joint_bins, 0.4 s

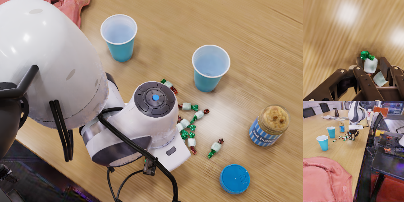R joints -13 44 -2 -126 7 171 34, 495 -131 18, 0 1 -100, 83 56 0, 33. Camera 299 -316 921, 30 30 -91, 70 -72 0

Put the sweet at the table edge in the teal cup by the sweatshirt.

128 128 128 128 127 128 128 0
